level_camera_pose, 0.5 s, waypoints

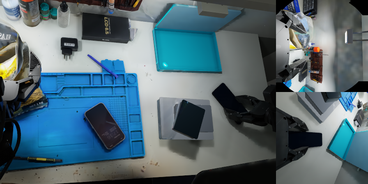R 638 854 239, -35 84 41, 75 0 66, 74. L -137 621 268, -9 26 96, 100 0 9, 108. Camera 863, 27 92 28, 96 -29 0
R660713310465584541575500566074 L466655317491526596600500509108

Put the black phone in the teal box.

R657700315464584541575500566055
